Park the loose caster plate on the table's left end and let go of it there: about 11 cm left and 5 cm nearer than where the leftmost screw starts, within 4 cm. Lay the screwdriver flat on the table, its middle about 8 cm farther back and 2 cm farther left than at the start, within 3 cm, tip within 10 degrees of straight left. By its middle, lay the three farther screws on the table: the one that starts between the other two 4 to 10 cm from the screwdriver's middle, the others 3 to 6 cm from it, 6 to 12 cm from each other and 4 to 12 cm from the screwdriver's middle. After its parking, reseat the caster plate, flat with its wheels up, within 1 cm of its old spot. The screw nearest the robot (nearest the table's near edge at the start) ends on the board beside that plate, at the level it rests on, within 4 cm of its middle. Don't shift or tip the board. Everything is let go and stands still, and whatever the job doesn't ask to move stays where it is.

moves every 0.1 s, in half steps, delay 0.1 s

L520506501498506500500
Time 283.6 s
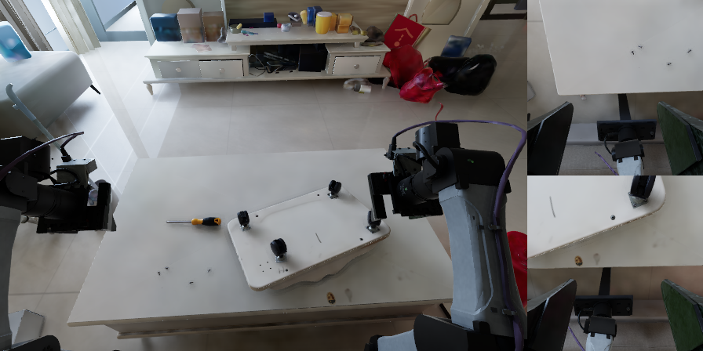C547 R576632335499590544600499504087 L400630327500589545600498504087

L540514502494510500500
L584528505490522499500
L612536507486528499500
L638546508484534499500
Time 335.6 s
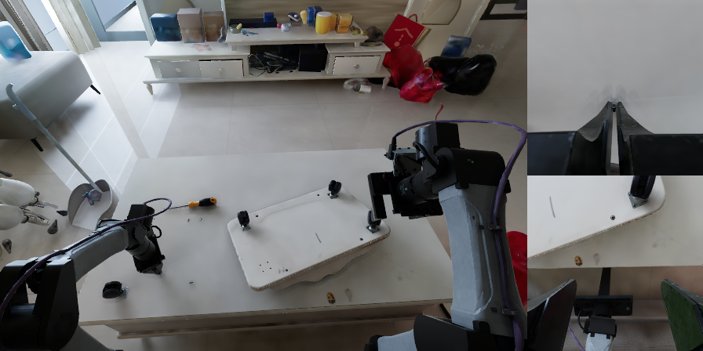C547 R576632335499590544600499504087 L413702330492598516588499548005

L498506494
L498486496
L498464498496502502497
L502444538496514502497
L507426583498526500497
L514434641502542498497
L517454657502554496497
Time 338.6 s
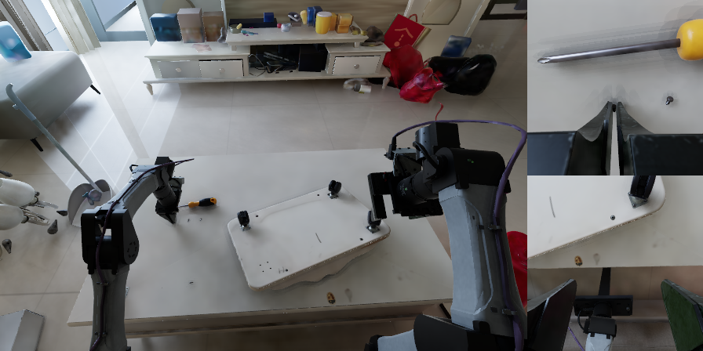C547 R576632335499590544600499504087 L415702377499599515600501497005

L502496500
L500496500
L500496500
L500496500
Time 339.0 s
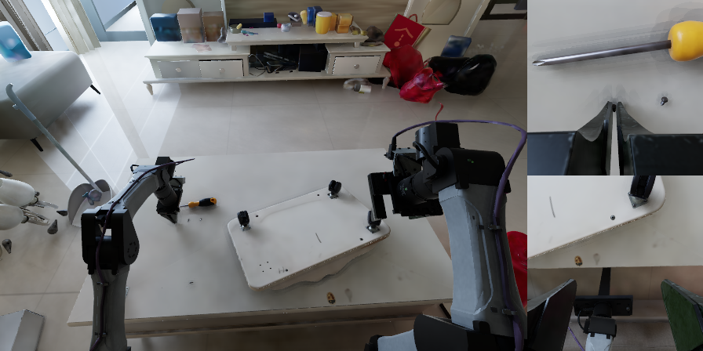C547 R576632335499590544600499504087 L415702377500599515600500497005

L498496500
L498496500
L498496500
L498496500
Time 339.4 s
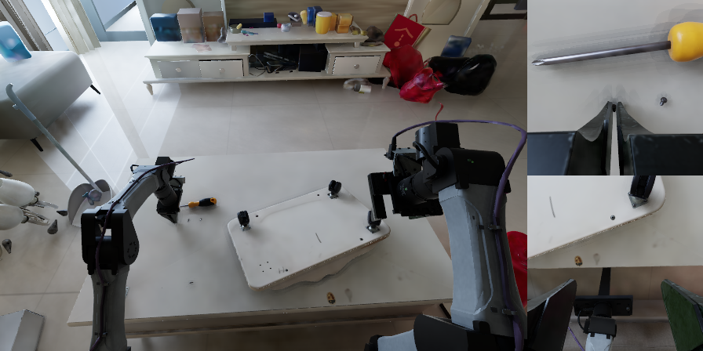C547 R576632335499590544600499504087 L415702377500599515600500498005

L498496500
L498496500
L498496500500500502514
L500496500500500502509
L498476500500502502506
L496456498
L501424476498516504500
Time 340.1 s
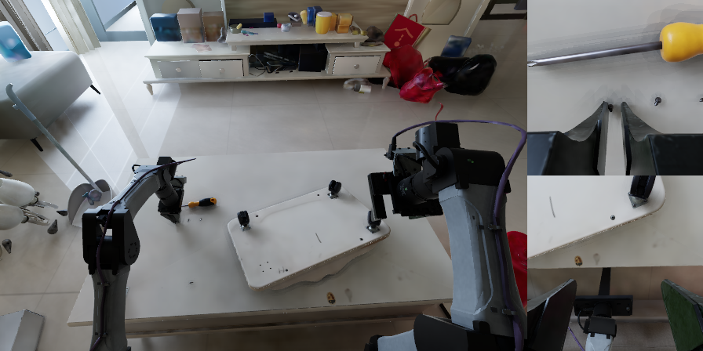C547 R576632335499590544600499504087 L417702377501599516600499497013

L511394455498530504500
L536406406496562504500
L552424367498586504500
L561458341496606504513
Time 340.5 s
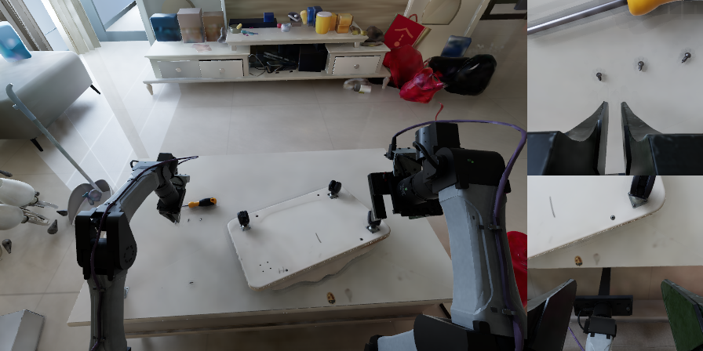C547 R576632335499590544600499504087 L421693368503599513598499482013

L565480358502614500513
L562490373508616498508
L561492377512616495500
L557490389514608493500
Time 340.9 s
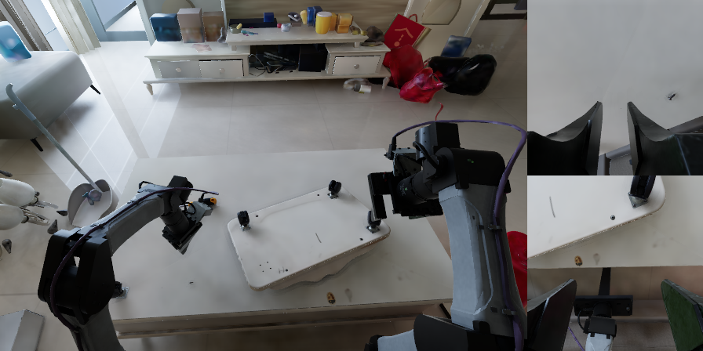C547 R576632335499590544600499504087 L433691339508600504574496433025

L554488401515602491500
L538510438514576493500
L524532461510556495500
L510538493508532496500
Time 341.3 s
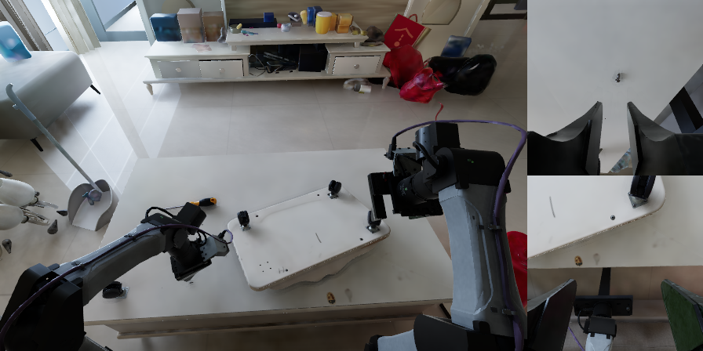C547 R576632335499590544600499504087 L442692320514599502536496407025

L504530508508518498500
L503510520510510499500
L501502518506508498500
L497500512504508500500
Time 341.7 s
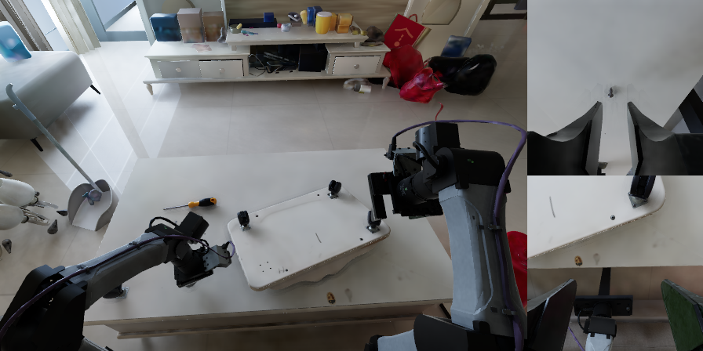C547 R576632335499590544600499504087 L443697319516599503528498404025

L496500508502506502500
L494500506
L494500504
L494500504
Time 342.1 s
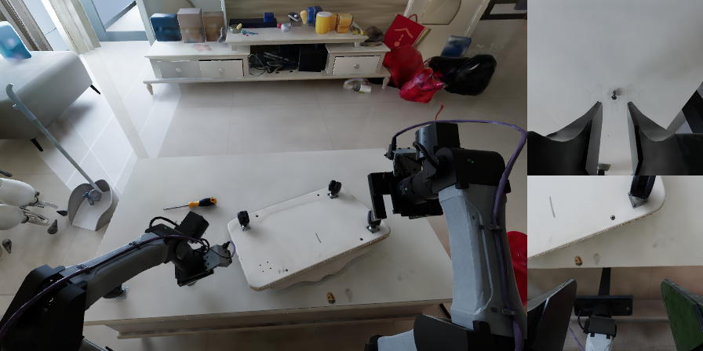C547 R576632335499590544600499504087 L444697320517599504527499404025

L494500504
L494500502
L496500502
hold
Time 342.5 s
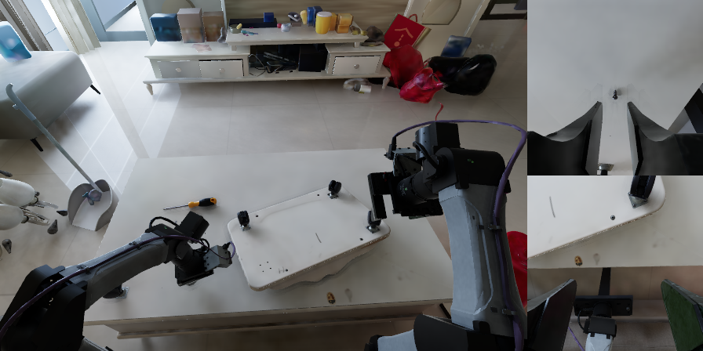C547 R576632335499590544600499504087 L444697320517599504525500403025

hold
hold
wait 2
L498496500
L498496502
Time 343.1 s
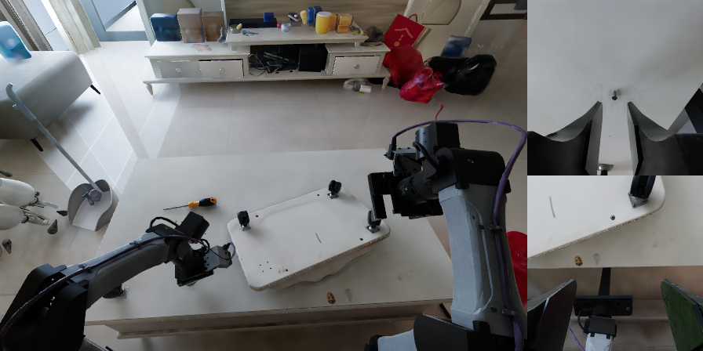C547 R576632335499590544600499504087 L443697320516599503525499403025

L500496502
L500496502
hold
hold
